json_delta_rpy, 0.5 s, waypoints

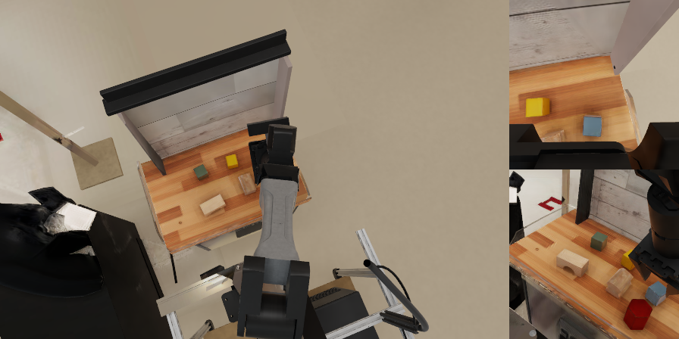R 273 -127 64, 49 -10 -87, -18 -98 1, 45. Camera 56 1 975, 25 -9 -96, -36 -93 0

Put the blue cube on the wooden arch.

{"arm": {"position": {"x": -1.3, "y": 5.5, "z": 2.0}, "rotation": {"roll": 1.1, "pitch": 0.7, "yaw": 2.0}, "grip": 0.60}}
